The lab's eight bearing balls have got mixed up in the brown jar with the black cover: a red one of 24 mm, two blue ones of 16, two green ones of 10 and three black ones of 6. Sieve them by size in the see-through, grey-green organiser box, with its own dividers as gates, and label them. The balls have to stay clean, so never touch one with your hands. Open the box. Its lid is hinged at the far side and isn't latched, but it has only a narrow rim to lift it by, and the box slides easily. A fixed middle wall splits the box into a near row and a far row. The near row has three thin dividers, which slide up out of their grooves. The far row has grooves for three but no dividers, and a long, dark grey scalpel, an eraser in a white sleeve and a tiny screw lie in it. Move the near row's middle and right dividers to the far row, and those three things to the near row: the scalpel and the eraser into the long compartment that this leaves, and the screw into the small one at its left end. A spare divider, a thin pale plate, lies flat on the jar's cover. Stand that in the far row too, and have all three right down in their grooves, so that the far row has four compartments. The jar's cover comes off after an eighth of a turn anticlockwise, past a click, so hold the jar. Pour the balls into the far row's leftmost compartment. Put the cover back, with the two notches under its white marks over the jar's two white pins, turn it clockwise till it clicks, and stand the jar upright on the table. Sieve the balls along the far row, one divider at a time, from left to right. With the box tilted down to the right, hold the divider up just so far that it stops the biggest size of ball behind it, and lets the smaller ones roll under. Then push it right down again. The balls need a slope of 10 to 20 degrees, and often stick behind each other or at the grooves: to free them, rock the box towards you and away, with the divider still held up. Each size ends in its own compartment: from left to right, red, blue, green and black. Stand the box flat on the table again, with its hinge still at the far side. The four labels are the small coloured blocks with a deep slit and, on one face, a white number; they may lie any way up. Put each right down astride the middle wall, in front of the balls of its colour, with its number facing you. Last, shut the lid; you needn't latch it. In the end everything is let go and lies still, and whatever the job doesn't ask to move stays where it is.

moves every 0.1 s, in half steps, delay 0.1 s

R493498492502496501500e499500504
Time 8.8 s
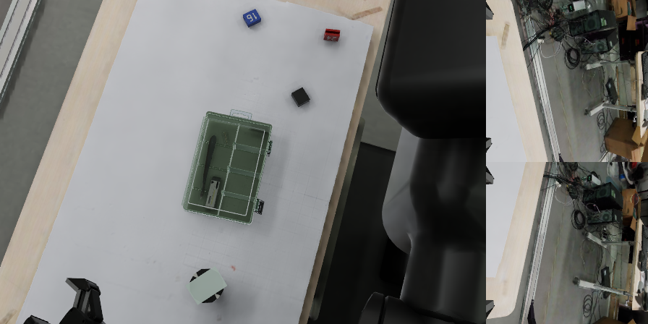C577 R469728404420559503504501600107e584693357 L422730246432558544553498585107e543694222

R475494470502486504500e496498512
R451490439505472506500e490496525
R434486409508460509500e487492540
R435490382510450510500e484488551
R448502361510440510500e482484557
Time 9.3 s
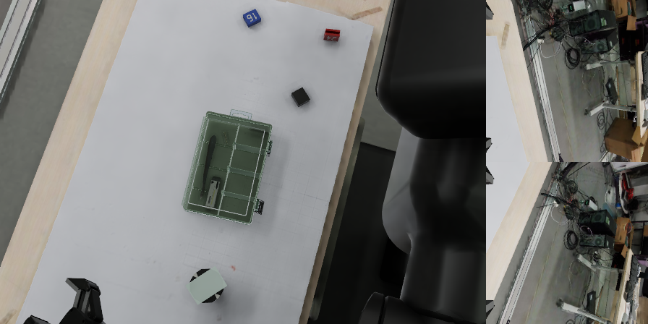C577 R458726389417554487482496598107e582691363 L422730246432558544553498585107e543694222

R470520348511436506500e481480561
R500538349510434503500e482476567
R534552357508432499500e483470568
R567570383508436493500e486466567
R594580408509440489500e488462564
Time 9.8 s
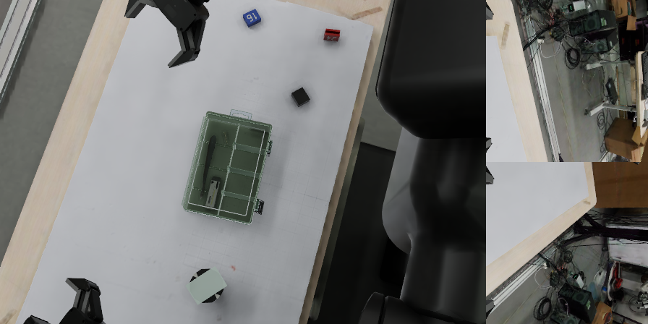C577 R457733351435553446431487571107e578685379 L422730246432558544553498585107e543694222

R616586438508446486500e494460561
R626582468507452485500e497460556
R626576494507460485500e499462550
R618564510505468484500e500464543
R604550519504476485500e502468534
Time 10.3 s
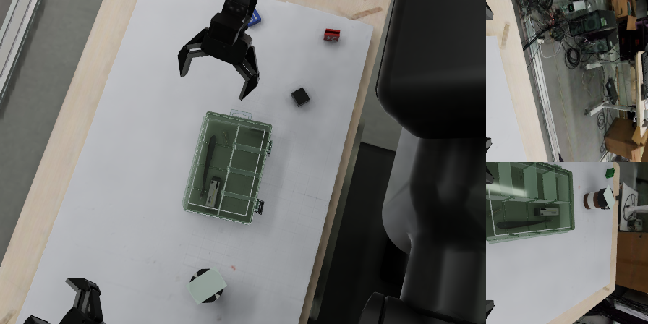C577 R487752340470561427406494534107e577676393 L422730246432558544553498585107e543694222

R579534523504484488500e503476525
R548520517503490492500e502486514
R518506506e501494506
R505502504
hold
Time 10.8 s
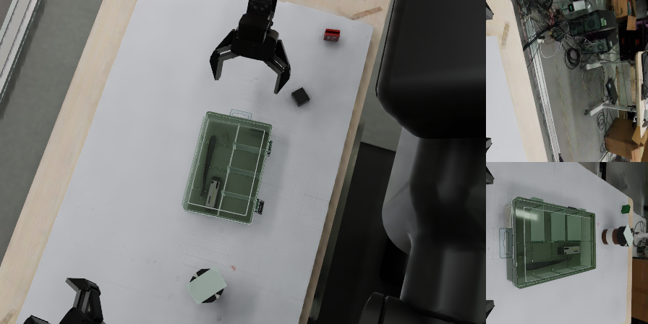C577 R501758343482564426403500524107e577672397 L422730246432558544553498585107e543694222

hold
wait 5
R498520493500498500460
R494538488500498500460
R495532484500498500465
R496526489500500500484
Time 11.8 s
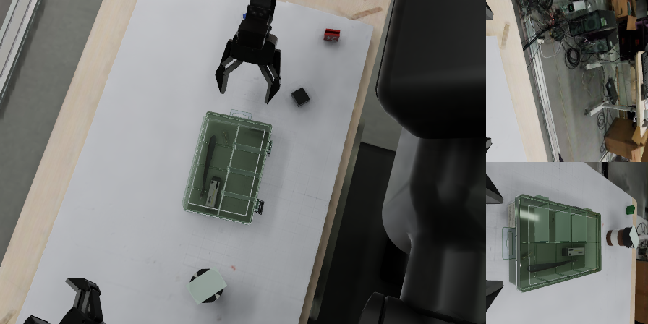C577 R500763342483565426403500522074e575674395 L422730246432558544553498585107e543694222

R496524489
R497522488
R495516491
R495510494
R496508492
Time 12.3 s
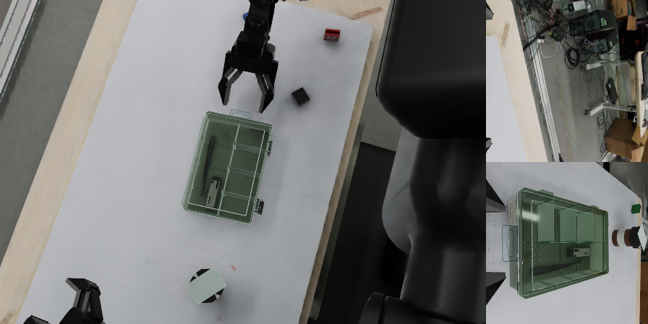C577 R500768340483565426403500522064e572678391 L422730246432558544553498585107e543694222

R497510490
R496512489
R496512489
R496508492
R498504496
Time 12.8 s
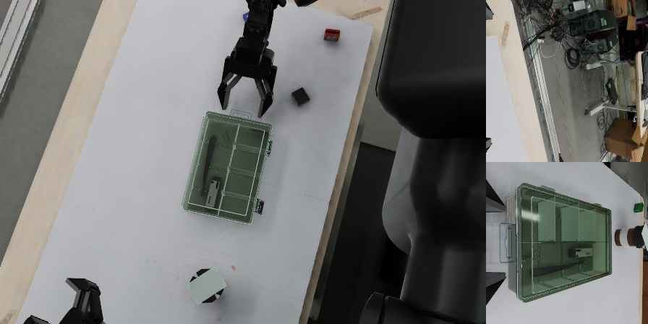C577 R499771339483565426403500522064e571679389 L422730246432558544553498585107e543694222

R497500498
R498500496
R498500496
R498500496
R498500496
R498500496
hold
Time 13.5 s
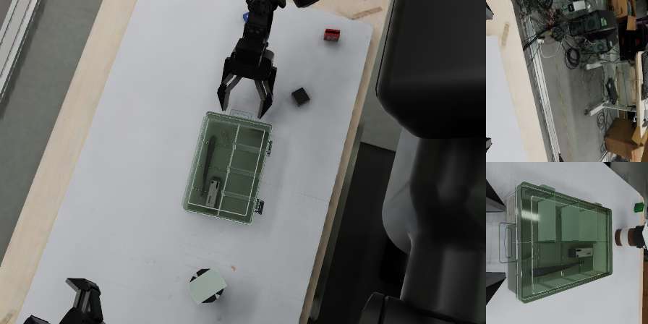C577 R499771338483565426403500523064e571679389 L422730246432558544553498585107e543694222

hold
hold
R500500500500498500464
R500500500500498500464
R500498500500500500475
R501500498500500500487
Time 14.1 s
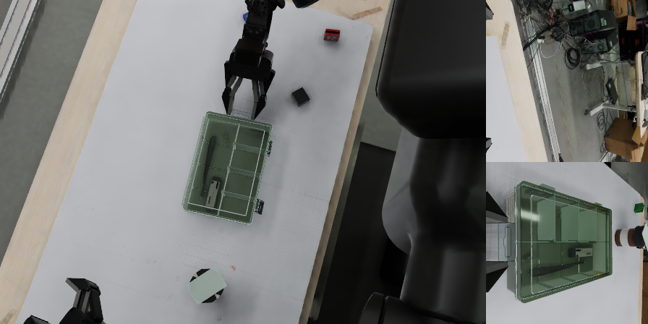C577 R499771338483565426402500522042e570679389 L422730246432558544553498585107e543694222

R500500500500500500487
R500500500500500500487
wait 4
L499500504e500500500
L495496519500502503500e498500499
L492492540500504507500e496500499
L489488560500506510500e494500498
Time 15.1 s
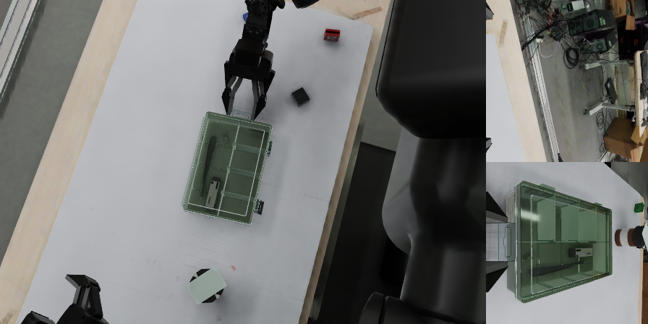C577 R499771338483565426402500522042e570679389 L421730249431557544554499584107e543694222

L491484581500508513500e491500498
L494480596501510516500e490500497
L502480612502512514500e488500496
L510480621505510514500e486498495
L523478631506510515500e489498494
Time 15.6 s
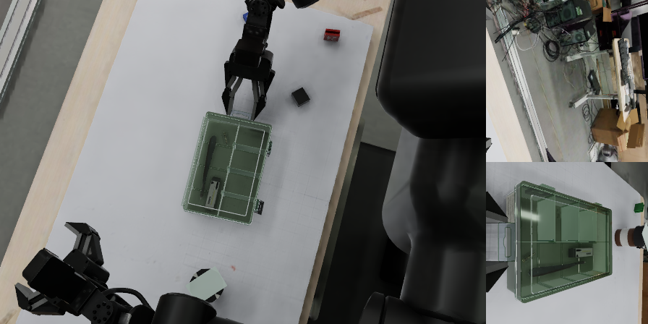C577 R499771338483565426402500522042e570679389 L420725271427548549558505581107e541694221

L538484635507510513500e489498494
L552486636510508510500e489498494
L568492631511506509500e490498493
L585498623512506504500e492498491
L599510611511504499500e493498490
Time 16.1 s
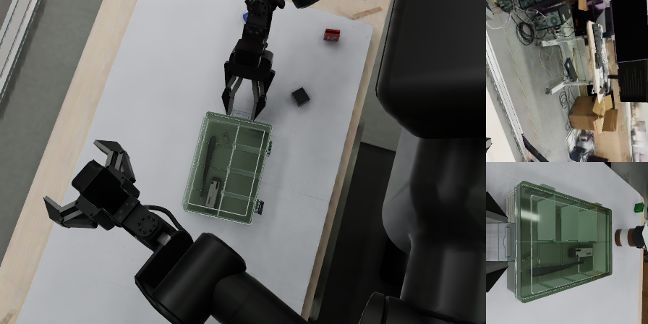C577 R499771338483565426402500522042e570679389 L431720304425535556561504579107e539694219

L608516596511502496500e493498490
L619526579507500490500e494496488
L626538559505498486500e495496486
L632544541502496484500e497496485
L635556521497494480500e498496486
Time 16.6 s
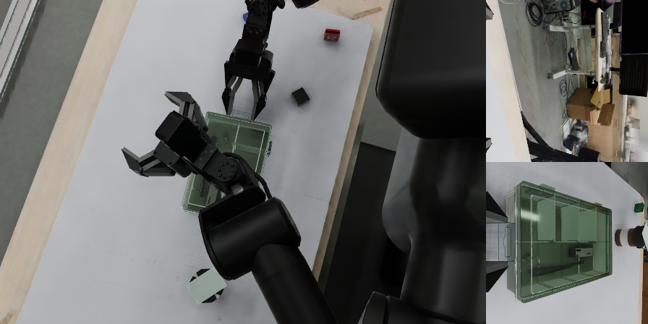C577 R499771338483565426402500522042e570679389 L460726323425536555557493582107e537693216

L636560504494494478500e499496484
L634564487490492477500e498494483
L630564472487492477500e498494483
L624562459484494478500e498494483
L613558448481492478500e498494483
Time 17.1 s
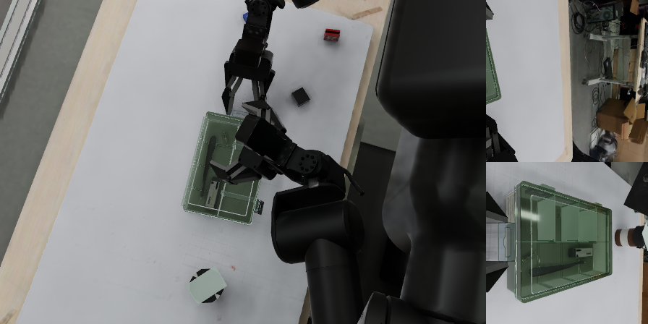C577 R499771338483565426402500522042e570679389 L493742319429555544547489588107e537692212

L603552445482492481500e499494484
L591544444482494484500e500494487
L577536446483496487500e498494486
L560526455485498491500e499496489
L543518467489498494500e499496492
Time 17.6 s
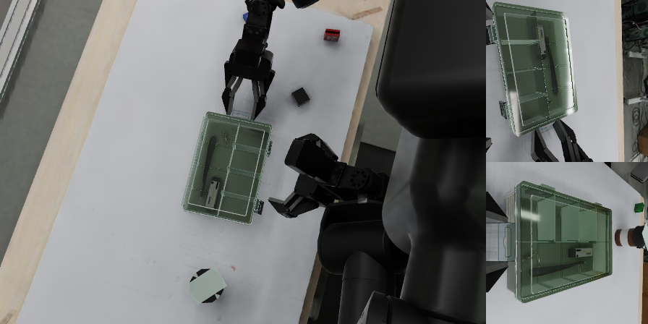C577 R499771338483565426402500522042e570679389 L517753305437572529539498592107e537690208

L524510478495498496500e499498494
L509506489e498498496
L500502497
hold
hold
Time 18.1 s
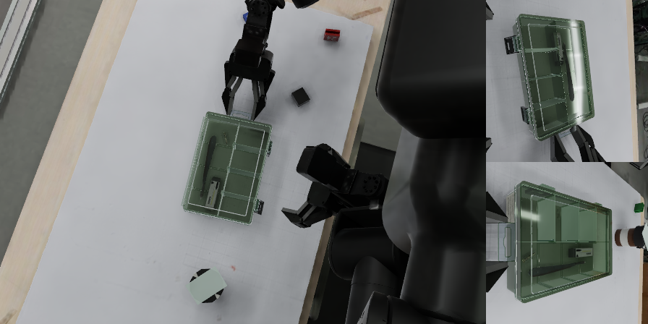C577 R499771338483565426402500522042e570679389 L521755302438574526538500592107e537690208

hold
L496510502499500502460
L494518505500500503460
L492520507502498504460
L491522505500498503460
L492522507502498501460e523504510
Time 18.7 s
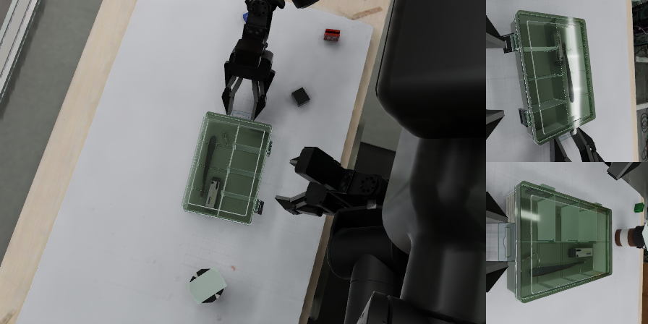C577 R499771338483565426402500522042e570679389 L520759302436573526538500593059e538691209

L492520507502498501460e525504510
L495524504500496503463
L494522505500498503477
L495522506502498501493
L492522507
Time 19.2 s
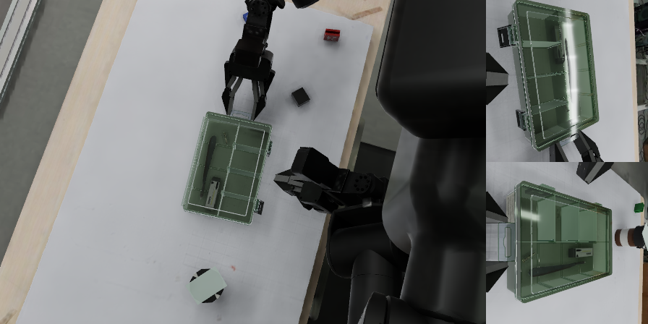C577 R499771338483565426402500522042e570679389 L517764304434571525536500593000e542692213

L492522507500498503500
L491522505
L482524507
L475524506502498501500
L470512507
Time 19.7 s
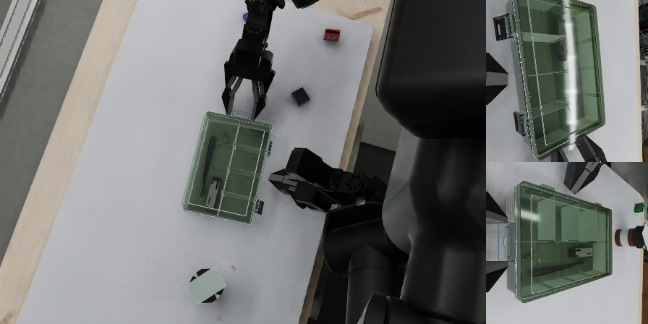C577 R499771338483565426402500522042e570679389 L515770305433570525535500594000e542693216

L475504506
L481490505500500503500
L486480505501500506500
L486470505504500508500
R504500498 L486464502504500508500
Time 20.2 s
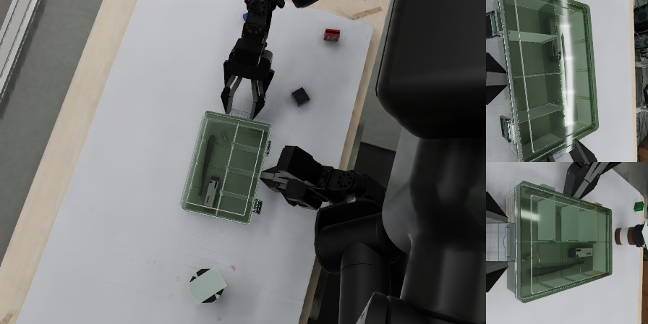C577 R499771338482565426403500523042e570679389 L511769306432568525535500594000e541693217

R504500498 L479452504504500511500
R506502499 L471442508505500514500
L460434510504500511500
L445424513504500511500
L424424517505500509500
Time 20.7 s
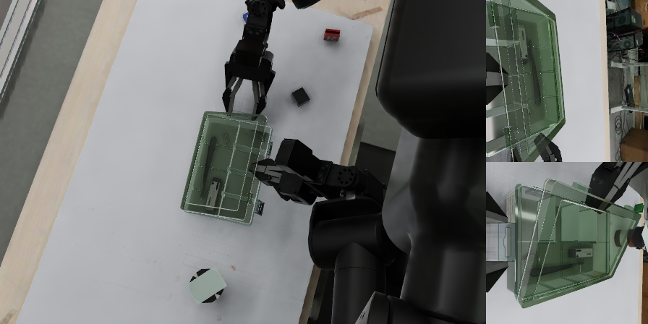C577 R499771338483565426402500522042e570679389 L504756308426561527535501594000e537692214

L413432519505500506500e468494493
L413452519502500501500e470496500
L421472515499498494500
L423478514498498493500
L423490514496498489500
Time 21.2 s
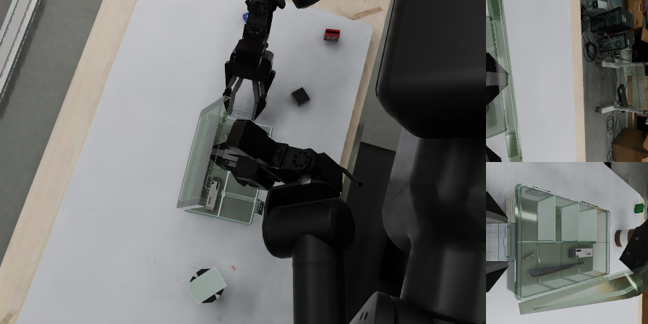C577 R499771338483565426402500522042e570679389 L485745312426562527535500594000e528691214

L424500517495500484500
L425504516493500482500
L429514514491498478500
L433526514491498475500
L450518509494498485500
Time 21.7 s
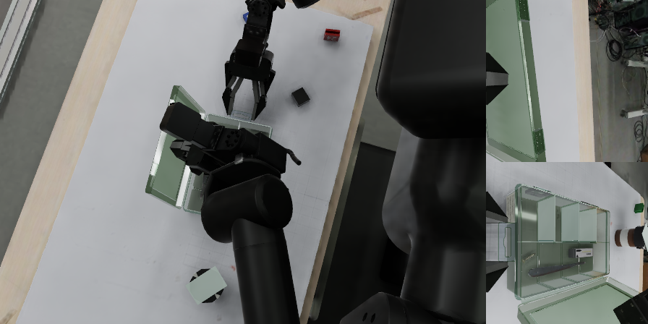C577 R499771338483565426402500522042e570679389 L469748316440577522535500594000e517690221

L457526507492498481500
L463546509490500470500
L462524506495498484500
L473524502493498487500
L488538506493502480500
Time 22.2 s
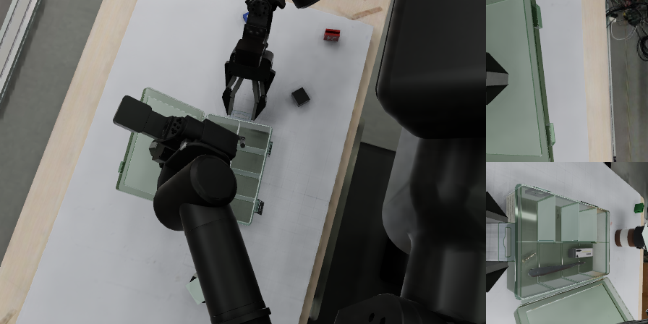C577 R499771338483565426402500522042e570679389 L460757317456588516534500594000e508688230

L479532504493500482500
L484516501496498489500
L493514502497500490500
L499520502496500489500
L497518500496500492500
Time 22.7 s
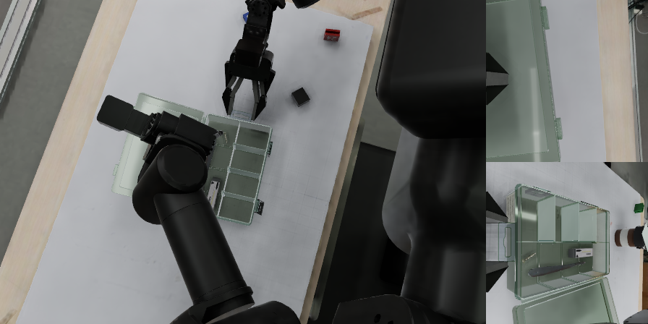C577 R499771338483565426402500522042e570679389 L458764318468594512535500594000e504685237

L498514503498500493500e477486513
L499514502499500492500e477484513
L494512498496500495500
L497514498496500492500
L500510503498500493500
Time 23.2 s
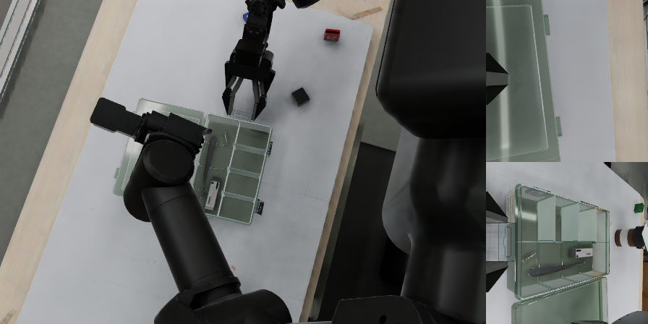C577 R499771338483565426402500522042e570679389 L458768317475596509535500594000e500683241

L497504500
hold
hold
hold
L500462503500502500514
L499422502500500500514
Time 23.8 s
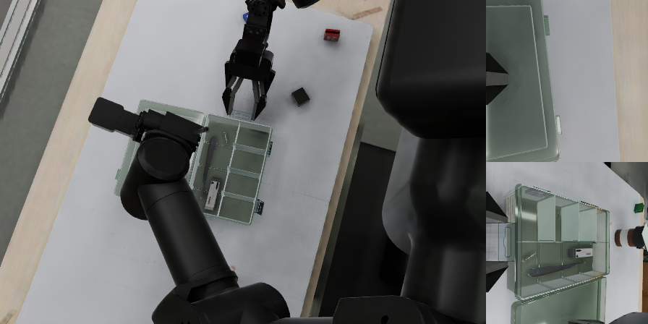C577 R499771338483565426402500522042e570679389 L458768318477597508535501594001e500683242

L522434497504498505511
L551466489504496508500
L561490486502496504500
L558500487504496505500e528516461
L565508484504494508500e535516458
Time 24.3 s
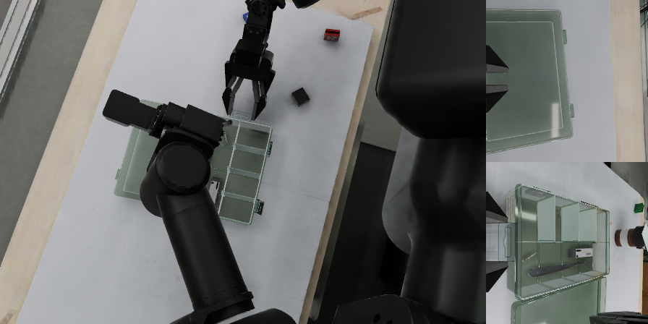C577 R499771338483565426402500522042e570679389 L466756317472596509532500595013e505686234

L579516480501496508500
L560512488
L558512487500496503500
L561510484501492508500
L578516484502496507500
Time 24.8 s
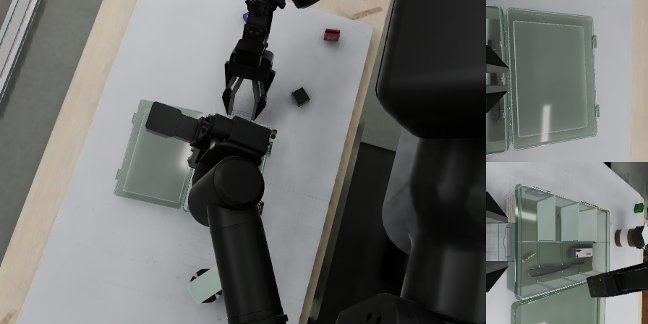C577 R499771338483565426402500522042e570679389 L480757313465593509527501596013e514690227

L558512487
L548510487500498503500
L540506488501496506500
L546508490502496501500
L535506491
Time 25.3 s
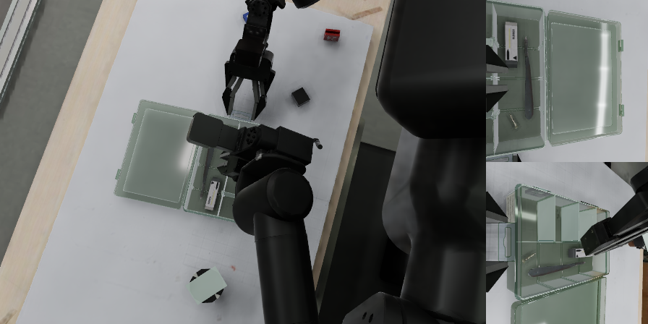C577 R499771338483565426402500522042e570679389 L493759311460591510524500597013e523692223

L526506492499498502500
L520504493
L521504496502500501500
L520502497
L520504493500498500500
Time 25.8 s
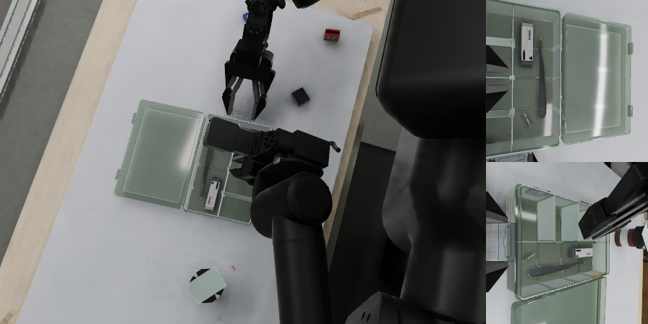C577 R499771338483565426402500522042e570679389 L498760310458590510522500597013e527693221

L518504493500498503500e526504495
L515504497e525504497
L511502499
hold
hold
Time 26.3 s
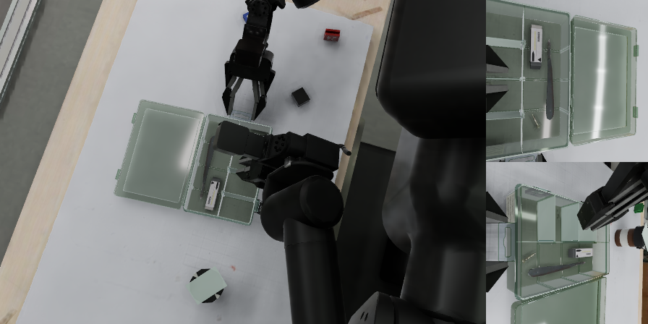C577 R499771338483565426402500522042e570679389 L501761309457590509522500598013e530693220

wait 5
L503512500
L504520498
L507522498
L506512499
L504512501
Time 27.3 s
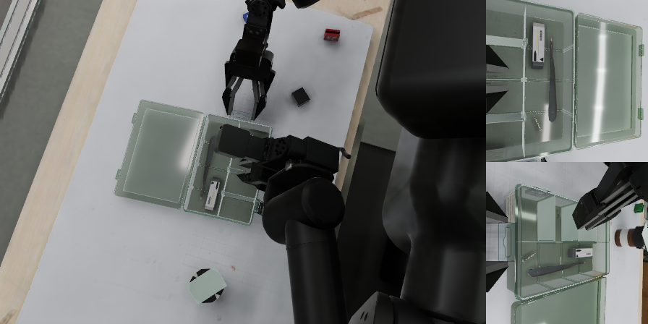C577 R499771338483565426402500522042e570679389 L501764308457590510522500598013e531693221

L502514501
L503516502
L503514502
L503514502
L502510501
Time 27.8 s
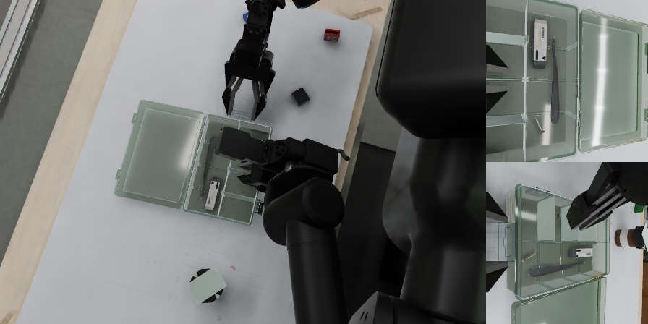C577 R499771338483565426402500522042e570679389 L501767308457590510522500598013e532694221

L503504502e512502501
L503500502e512502501
hold
hold
hold
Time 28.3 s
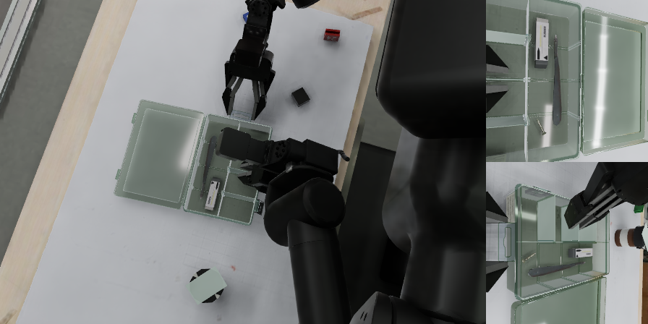C577 R499771338483565426402500522042e570679389 L501768308457590509522500598013e533694222

L500498503500500500486
L500498503500500500486
L500500500500500500494
hold
hold
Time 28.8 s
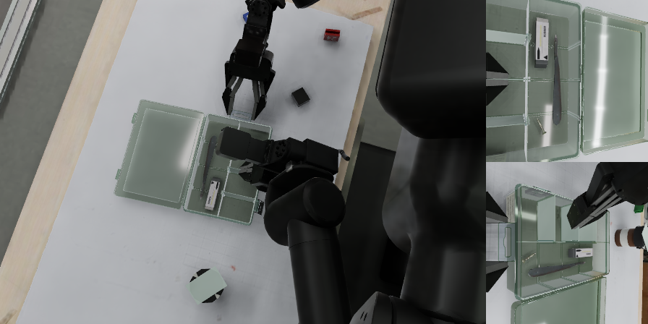C577 R499771338483565426402500522042e571679389 L502768309457590509522500598001e533694222

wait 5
R500500500500500500515
R500500500500500500515
R500500500500500500512
hold
hold
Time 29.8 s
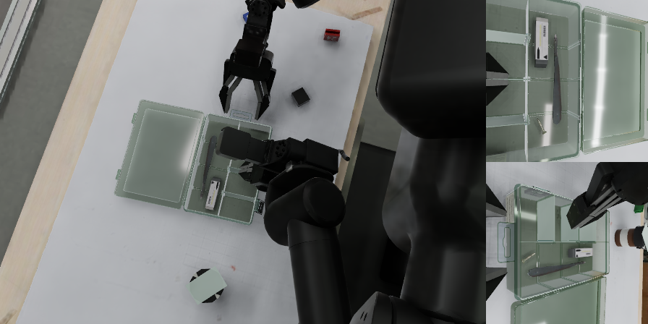C577 R499771338483565426402500522055e571679389 L502768309457590510522500598001e533694222

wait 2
L500480500
L500460500
R500472510507498498500 L499452502
R499442522516498495500 L496452499
R494450511523496493500 L488444486502502501499
